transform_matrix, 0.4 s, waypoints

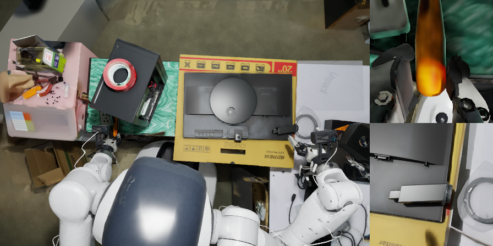R 357 -449 280, 74 31 -60, 38 -93 -2, 120. L 170 319 24, 67 11 -73, 23 -97 7, 26. Camera 236 -35 1182, 5 3 -100, 25 -97 -2
right matrix: 0.557 0.376 0.740 0.357 0.211 -0.926 0.312 -0.449 0.803 -0.018 -0.595 0.280; gripper: 0.120
left matrix: 0.706 0.228 0.671 0.170 0.212 -0.971 0.108 0.319 0.676 0.066 -0.734 0.024; gripper: 0.026

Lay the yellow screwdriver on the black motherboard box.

right matrix: 0.558 0.378 0.739 0.357 0.213 -0.926 0.312 -0.449 0.802 -0.017 -0.597 0.280
left matrix: 0.646 0.033 0.763 0.212 0.212 -0.967 -0.138 0.398 0.733 0.251 -0.632 0.147; gripper: 0.000
